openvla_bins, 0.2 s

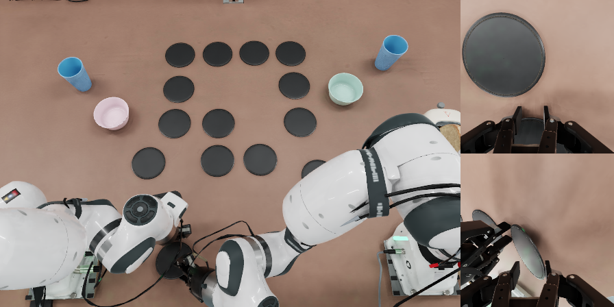R -140 331 923, -60 5 80, 32 93 18, 42. L -175 261 997, 3 40 92, 98 -19 5, 36. Camera 1032, -2 -36 -93

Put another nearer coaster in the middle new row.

128 125 127 145 129 134 122 128 128 128 128 128 128 103
